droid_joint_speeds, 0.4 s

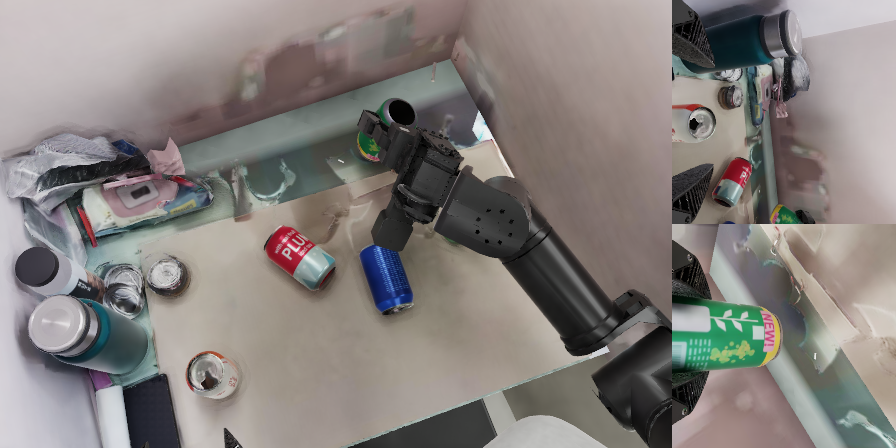R joints -25 -15 21 -91 104 -26 61, 620 -180 129, 71 -9 -70, 45 82 35, 61. L joints 74 7 8 -148 8 -2 -5, 260 234 217, 94 -14 -31, -16 -99 -3, 92. Camera 206 55 1023, 29 -10 -95, -33 -95 0

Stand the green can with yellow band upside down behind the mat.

[-0.12, -0.01, -0.10, 0.20, 0.57, -0.34, 0.15, 0.52, 0.00, 0.00, 0.00, 0.00, 0.00, 0.00, 0.00, 0.00]
